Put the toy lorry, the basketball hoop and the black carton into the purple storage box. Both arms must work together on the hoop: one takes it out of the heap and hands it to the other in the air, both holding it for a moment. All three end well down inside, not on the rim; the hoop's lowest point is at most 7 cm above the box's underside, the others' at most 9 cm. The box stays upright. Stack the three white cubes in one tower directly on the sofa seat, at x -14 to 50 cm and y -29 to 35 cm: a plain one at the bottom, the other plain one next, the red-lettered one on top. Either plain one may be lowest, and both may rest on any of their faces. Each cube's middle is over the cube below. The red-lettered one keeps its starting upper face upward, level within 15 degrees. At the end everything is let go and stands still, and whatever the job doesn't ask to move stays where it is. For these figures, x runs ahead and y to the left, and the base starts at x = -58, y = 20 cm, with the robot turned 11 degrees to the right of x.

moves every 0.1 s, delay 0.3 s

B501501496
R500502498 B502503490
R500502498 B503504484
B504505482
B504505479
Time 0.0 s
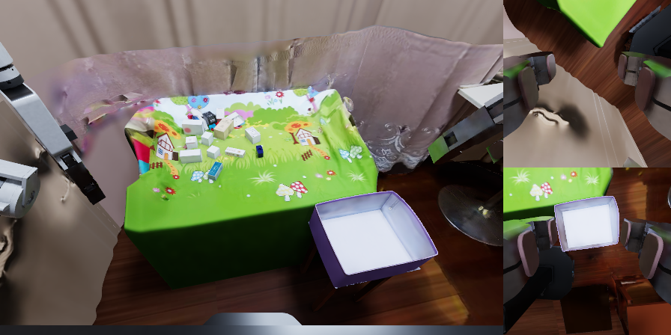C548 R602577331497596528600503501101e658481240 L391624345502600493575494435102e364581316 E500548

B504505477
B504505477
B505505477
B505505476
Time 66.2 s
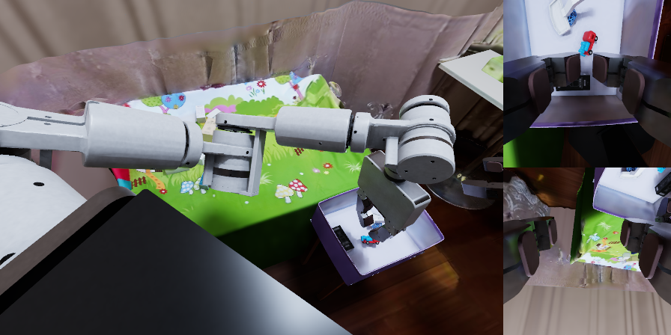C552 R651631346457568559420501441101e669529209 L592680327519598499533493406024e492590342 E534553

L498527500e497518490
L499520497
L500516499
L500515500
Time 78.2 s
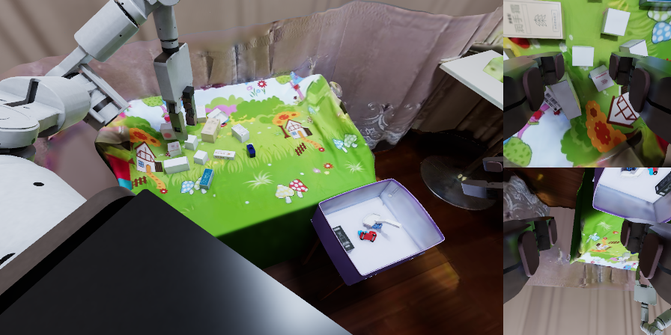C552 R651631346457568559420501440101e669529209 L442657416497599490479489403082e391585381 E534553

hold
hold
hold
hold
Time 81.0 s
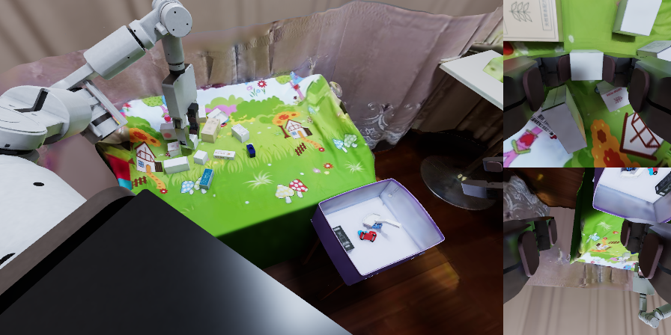C552 R651631346457568559420501440101e669529209 L442674417498599489478489403037e389592378 E534553

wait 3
L500490500
L500480500
L501471501
L501465502
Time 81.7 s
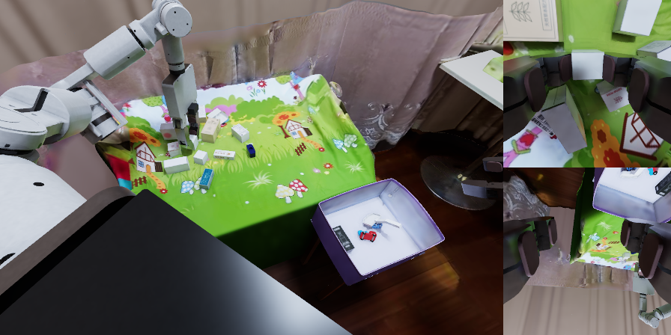C552 R651631346457568559420501440101e669529209 L442673416497599488478488403037e390591378 E534553

L501468502
L501473502
L501486501
L501496501
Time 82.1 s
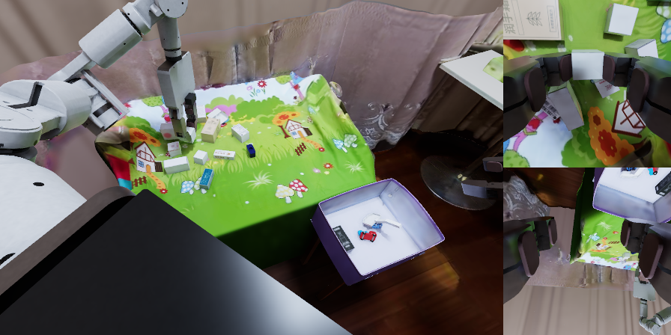C552 R651631346457568559420501440101e669529209 L442659417497599489477489403037e391586380 E534553

hold
hold
hold
L506500490500502500500
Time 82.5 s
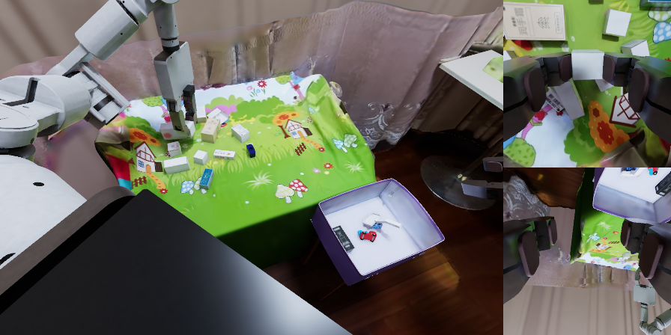C552 R651631346457568559420501440101e669529209 L442656417498599489477489403037e392585381 E534553

L512500481500503500500
L518500471500505500500
L521500464501506500500
L520503466501506500500
L518506470500505500500
L510512483
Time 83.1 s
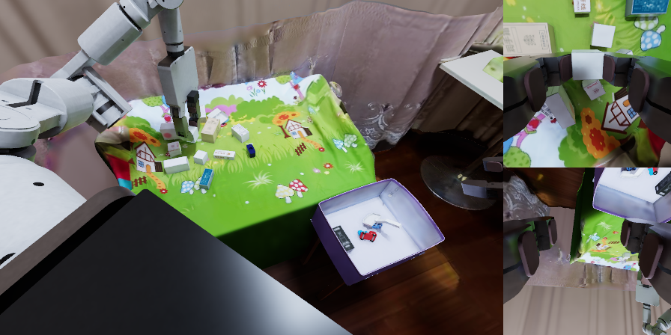C552 R651631346457568559420501440101e669529209 L450656404497599490471489405037e394588380 E534553

L503517494
L500515499
L499511499
L499508499
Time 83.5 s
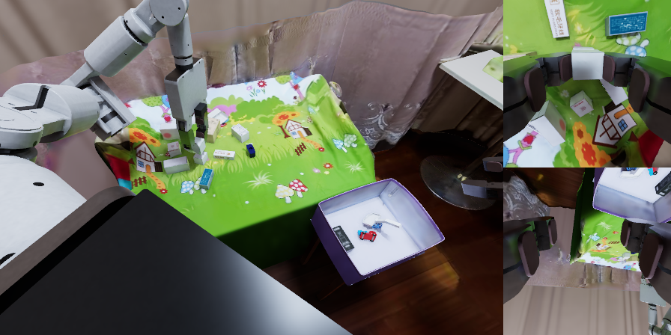C552 R651631346457568559420501441101e669529209 L453661398496599490468489406037e395592379 E534553

L500507500
L500504500500500500527
L499501500500500500527
L500499500500500500512
